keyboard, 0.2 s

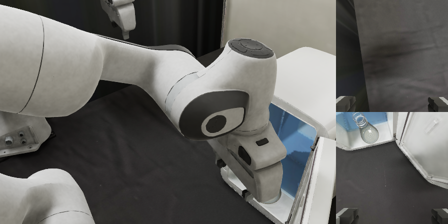R 128 547 495, 2 100 1, 44 0 -90, 78. L -151 517 1081, 7 100 3, 46 0 -89, 78. Camera 858, 0 62 79, 100 0 0

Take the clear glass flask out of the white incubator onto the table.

L> d16 f2 s15 i1 q1 l3
